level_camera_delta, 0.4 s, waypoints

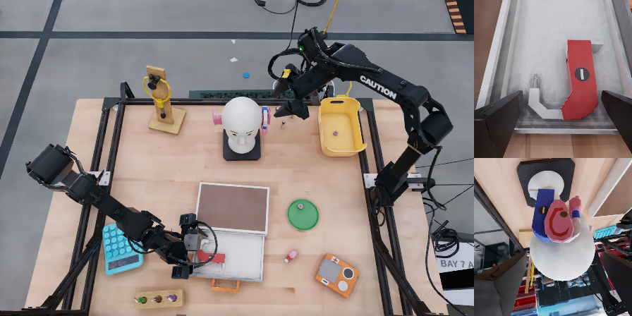R 104 801 525, -71 69 -16, 2 -20 -98, 77. L -117 1003 143, 64 77 -5, -7 -1 -100, 78. Camera 1031, -1 91 40, 100 1 0

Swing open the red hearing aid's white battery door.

R500500500500500500501 L503502499500501500459
